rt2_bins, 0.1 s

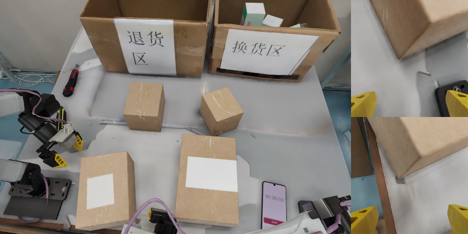R -94 79 95, 38 56 -73, 92 -22 31, 69. L 99 374 72, -39 -57 -73, -92 21 32, 68. Camera -115 -19 739, 51 7 -86, 9 -100 -3

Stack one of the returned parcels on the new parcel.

0 131 131 119 124 128 130 71 126 123 126 125 130 132 71
